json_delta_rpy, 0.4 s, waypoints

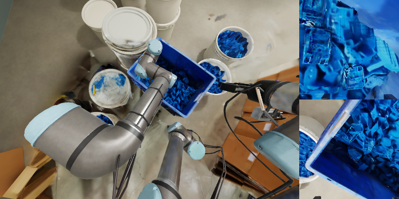R 379 -289 927, 47 1 -88, 1 100 2, 87. L 606 103 624, 13 15 -98, 15 97 17, 68. Camera 248 74 1308, 13 1 -99, 2 -100 -1

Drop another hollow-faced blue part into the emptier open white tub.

{"left": {"position": {"x": 11.8, "y": 15.4, "z": -84.1}, "rotation": {"roll": -3.1, "pitch": 0.3, "yaw": 0.0}, "grip": 0.79}}
